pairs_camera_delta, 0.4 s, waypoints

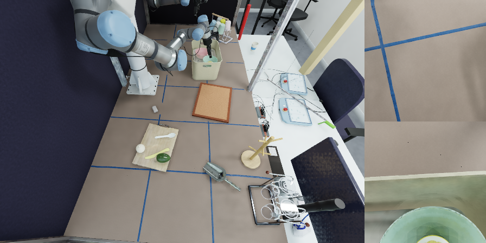R 256 -598 1395, 34 55 77, -6 83 -56, 87. L 145 -1077 1587, 0 55 83, -27 80 -53, 87. Camera 1037, 0 -56 -83

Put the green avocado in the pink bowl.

R: position x=+2 y=-15 z=-26 grip=+1 | L: position x=+0 y=+0 z=+0 grip=+1
